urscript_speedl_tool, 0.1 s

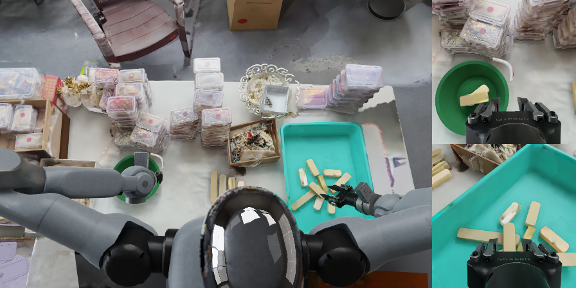R 455 1232 267, -36 84 40, 74 0 68, 44. L -219 1158 310, 0 94 34, 100 0 0, 35. Camera 1329, 1 94 35, 100 -1 0

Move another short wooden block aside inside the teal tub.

speedl(in_tool([-0.007, -0.006, 0.011, 0.00, 0.00, 0.00]), a=5) # right
rq_move(143) # right
speedl(in_tool([0.000, 0.000, 0.000, 0.00, 0.00, 0.00]), a=5) # left
rq_move(171) # left
